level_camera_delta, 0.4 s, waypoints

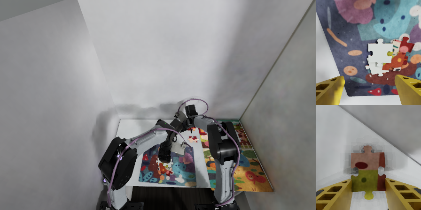R 139 796 580, -31 84 45, 79 -4 61, 44. L 30 736 355, 5 100 4, -19 5 -98, 72. Camera 821, -2 71 71, 100 3 0

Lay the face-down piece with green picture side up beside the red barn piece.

R500512489496499499493 L492513491495500506501
